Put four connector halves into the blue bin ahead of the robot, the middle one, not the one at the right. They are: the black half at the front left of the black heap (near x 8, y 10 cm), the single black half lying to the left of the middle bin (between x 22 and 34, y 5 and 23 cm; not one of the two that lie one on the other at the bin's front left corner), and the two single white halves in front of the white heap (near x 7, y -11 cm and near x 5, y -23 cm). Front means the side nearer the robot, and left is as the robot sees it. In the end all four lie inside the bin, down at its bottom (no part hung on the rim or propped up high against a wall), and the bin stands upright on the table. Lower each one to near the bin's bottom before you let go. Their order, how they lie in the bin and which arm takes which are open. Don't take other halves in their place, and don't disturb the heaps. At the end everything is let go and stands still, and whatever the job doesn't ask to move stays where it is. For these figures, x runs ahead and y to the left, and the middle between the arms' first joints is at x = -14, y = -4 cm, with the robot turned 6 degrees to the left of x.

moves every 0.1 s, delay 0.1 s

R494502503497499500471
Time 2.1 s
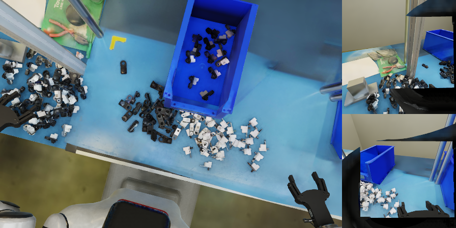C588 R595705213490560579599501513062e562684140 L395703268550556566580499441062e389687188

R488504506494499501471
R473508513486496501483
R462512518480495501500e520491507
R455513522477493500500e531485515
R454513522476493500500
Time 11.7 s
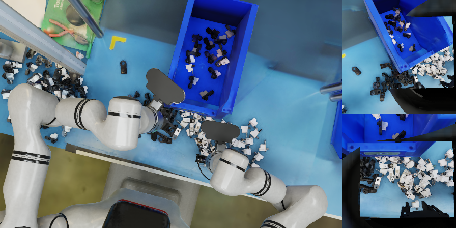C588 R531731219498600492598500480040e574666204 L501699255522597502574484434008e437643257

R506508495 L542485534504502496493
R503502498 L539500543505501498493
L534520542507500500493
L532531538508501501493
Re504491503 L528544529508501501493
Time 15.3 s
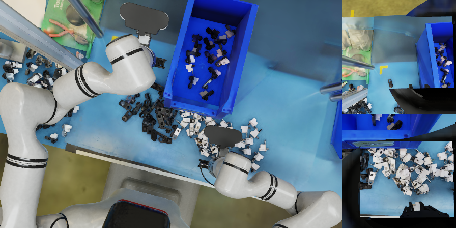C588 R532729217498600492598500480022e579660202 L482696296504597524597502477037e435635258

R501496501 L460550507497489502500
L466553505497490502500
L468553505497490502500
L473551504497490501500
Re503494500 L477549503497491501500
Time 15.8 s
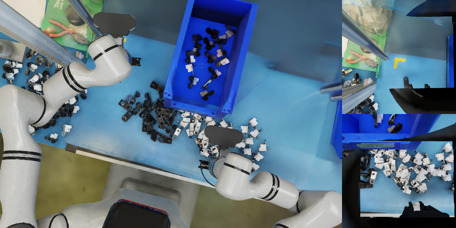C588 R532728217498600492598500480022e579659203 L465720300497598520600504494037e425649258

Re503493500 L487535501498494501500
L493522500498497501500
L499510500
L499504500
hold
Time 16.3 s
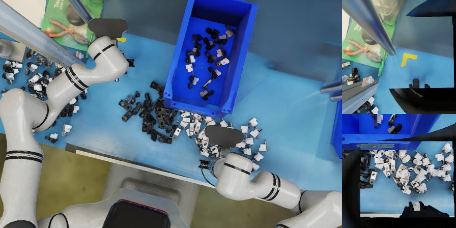C588 R532728217499600492598500480022e579657204 L460733301494598517600506502037e423656256

hold
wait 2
R498497506501499500490 L500506501
R496493511502499499490 L500512502
R490484526505497498490 L500515501
R485478537507495497490 L499515501
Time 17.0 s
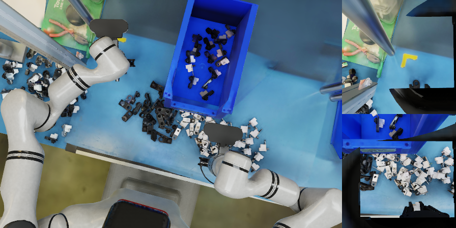C588 R531726221500600494598499481022e578655207 L460736302494598517600506502037e424656256

R481473546509494497490 L499511501
R480471548509494496490 L499508501
R480471551510493496490 L500505501500501500463
R481473553510493496490 L500502500500500500463
R488478556511494497490 L500501499500500500476
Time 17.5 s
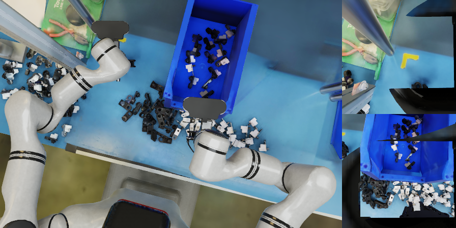C588 R523713245507599510599494490022e566644221 L460740302494598517600506501022e424658255

R493482558511493497490 L500500499500500500482
R503493558511494497490 L500496499500500500482
R507501559513495498490 L500491500500500500482
R512518553514496499490 L499482501
R512532548514496500490 L500475501
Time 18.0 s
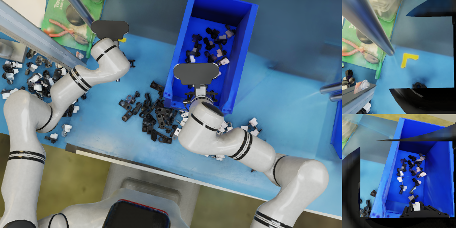C588 R524709279509593536600490500022e560642223 L460737302494598517600506501019e424657255

R511545537513498500490 L500475501
R507549531514498500490 L500477501
R503546519511498500490 L500486500
R502539511508499500490e500537484 L500495501
R500526506505499500490e499527488
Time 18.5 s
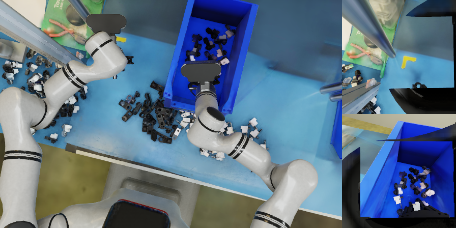C588 R529730295509583556599489500022e564656218 L460728302494598517600506501019e423653257

R499517501502499501490
R499506501501499501514
R500502499500500500512
R499500500500500500509
hold
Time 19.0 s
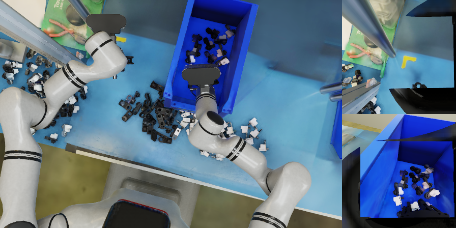C588 R529735295508582557599490501032e564661215 L460728302494598517600506501019e423653257

hold
hold
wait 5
R499493498 L504494498
R498485496498500500500 L508488497501501500490
R496467489494500501500 L518474495502504499490
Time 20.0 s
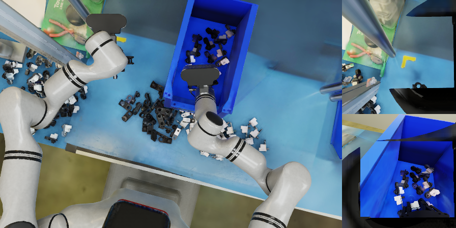C588 R528732294508583556600490501032e564659217 L461726302494598518600505501019e425650257

R495453483491500500500 L525463493503505499490
R493448474491500501500 L532454493504505499490
R491449465491500501500e498474509 L534451491503506500490
R491459456491502501500e496483507 L536450491503507500490
R489468449492502501500 L537450491504507499490
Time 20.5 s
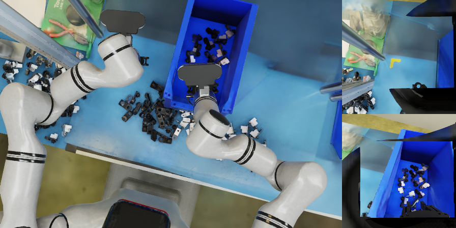C588 R523708278506591541600494501032e564647221 L477703297498597523600504491019e435640258

R494481442493503502500 L540454489504507499490
R500489440494504502500 L543457488504507500490
R521497448493503503500 L551468486504507500490
R537500459494503504500 L557477484505508499490
R556503470495505504500e557495454 L557497484505509499490
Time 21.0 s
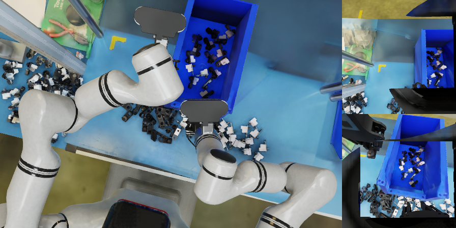C588 R524702252502595531600499497032e569645217 L498685292502596529598504481019e450627253

R562504477496503504500e560493440 L555513485505510500490
R565503484498505503500 L545534487505510501490
R561504485498505504500 L537547490506510501490
R543504489498504503500 L525558494504509502490
R528504491499503501500 L520561495504508502490
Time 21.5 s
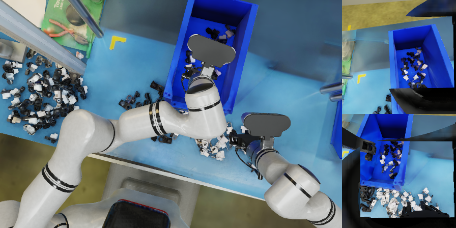C588 R555704242496596527600506492032e591646191 L523701286508592538593507464019e465634244

R511502496 L513563497503508502490
R505501497 L510563496502509501490
L503553498502507501490
L501543498501506501490
L500528499501504500490
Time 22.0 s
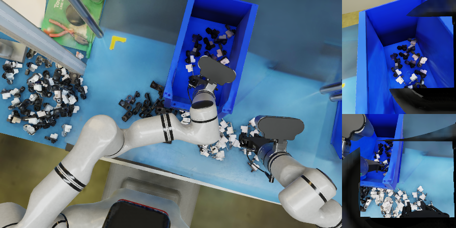C588 R557704241495596527599507492032e593646185 L527726286511590541588510453019e466648241

L498517499
L500507500500501500514
L500502500500501500512
L500500499500500500509
hold
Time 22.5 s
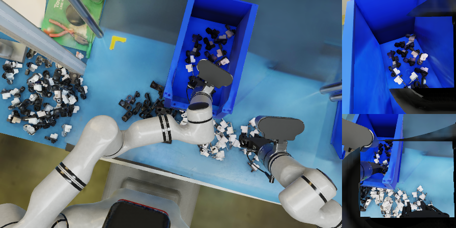C588 R557704241495596527599507492032e593646185 L527732286513590541586510451030e465652241

hold
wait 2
L500496499
L500492498499499500500
L500479495498496499500
L498468492497493499500
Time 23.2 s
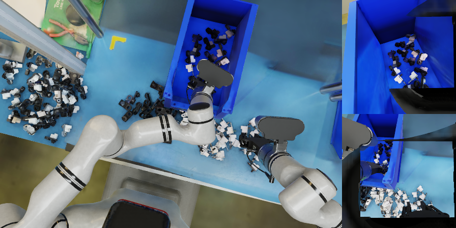C588 R557704241495596527599507492032e593646185 L526730285512591541588510453030e465650242

L494455488496493498500
L490448484496492496500
L484447482496491495500
L479449480496491495500e482478516
L477455482496492495500
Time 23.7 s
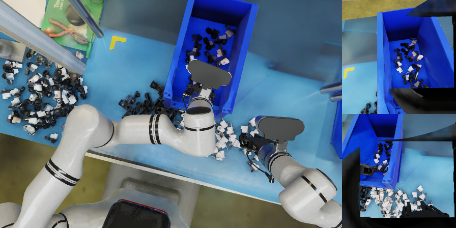C588 R557704241495596527599507492032e593646185 L520704274512593534595500467030e461640247

L477460484497493495500
L482473489498495497500
L489484494499498498500
L495493497
L498498500
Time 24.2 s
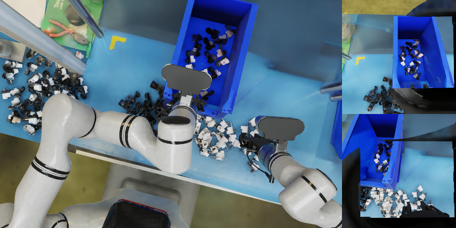C588 R557704241495596527599507492032e593646185 L513691269515594532596493475030e455635252

hold
hold
hold
hold
hold
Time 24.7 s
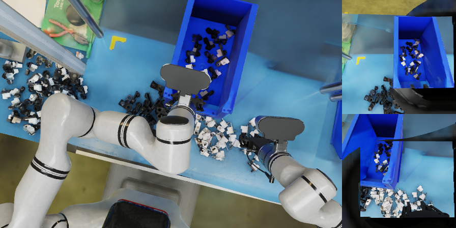C588 R557704241495596527599507492032e593646185 L513691269515594532597493475030e454635252

hold
hold
hold
hold
hold
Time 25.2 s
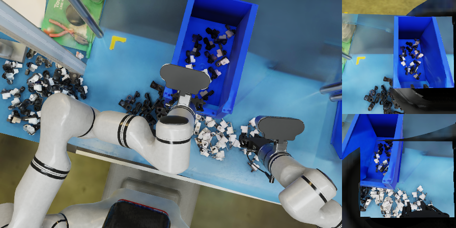C588 R557704241495596527599507492032e593646185 L513691269515594532596493475030e454635252

hold
hold
hold
hold
hold
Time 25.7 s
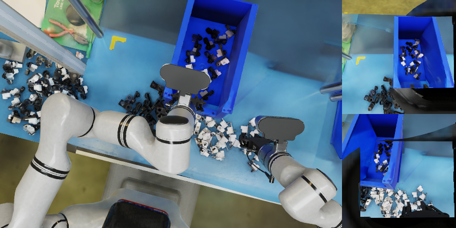C588 R557704241495596527599507492032e593646185 L513691269515594532596493475030e454635252

done
